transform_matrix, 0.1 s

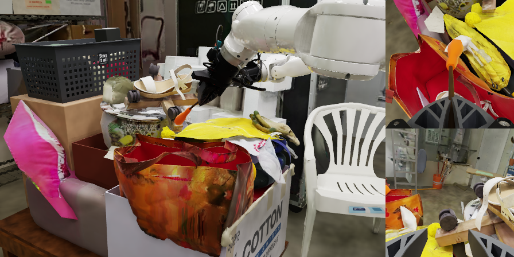R 654 -140 548, 56 82 -15, 83 -54 16, 38. L 533 215 558, 63 -13 -77, -43 -88 -21, 5. Camera 49 1031 764, 51 -81 -29, -85 -53 -1
right matrix: -0.049 0.827 0.560 0.654 0.211 -0.539 0.815 -0.140 0.976 0.158 -0.148 0.548; gripper: 0.038
left matrix: 0.648 -0.430 0.629 0.533 -0.462 -0.878 -0.125 0.215 0.606 -0.209 -0.767 0.558; gripper: 0.005

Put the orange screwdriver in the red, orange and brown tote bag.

right matrix: 0.083 0.787 0.612 0.665 0.122 -0.617 0.777 -0.146 0.989 0.010 -0.147 0.553; gripper: 0.039
left matrix: 0.694 -0.379 0.612 0.541 -0.451 -0.892 -0.041 0.260 0.561 -0.248 -0.790 0.528; gripper: 0.000
